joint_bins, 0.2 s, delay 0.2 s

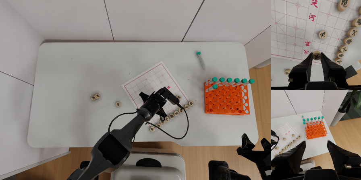R joints -19 24 -34 2 56 -2, 164 -351 272, 72 -17 -67, -24 -97 -2, 67. L joints -41 130 -92 -3 55 6, 320 3 48, 3 -3 -100, -70 -71 0, 24. Camera 210 92 938, 22 0 -98, -1 -100 0

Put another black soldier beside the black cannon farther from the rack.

128 128 128 128 128 128 173 126 131 133 128 120 127 0
